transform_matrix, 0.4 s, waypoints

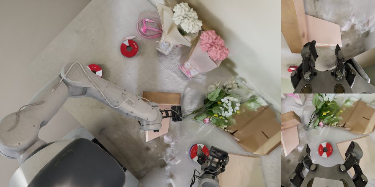R 421 -328 140, 71 27 -65, 35 -94 0, 121. L 354 -57 96, 9 -14 -99, -66 -75 5, 57. Camera 276 -26 1368, 10 9 -99, 67 -74 0
right matrix: 0.605 0.352 0.714 0.421 0.224 -0.936 0.271 -0.328 0.764 -0.004 -0.646 0.140; gripper: 0.121
left matrix: 0.750 -0.656 0.089 0.354 -0.642 -0.754 -0.141 -0.057 0.159 0.049 -0.986 0.096; gripper: 0.057

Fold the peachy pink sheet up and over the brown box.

right matrix: 0.656 0.432 0.618 0.395 0.322 -0.902 0.289 -0.327 0.682 0.009 -0.731 0.089
left matrix: 0.806 -0.574 0.145 0.304 -0.537 -0.812 -0.228 -0.078 0.249 0.106 -0.963 0.072; gripper: 0.040
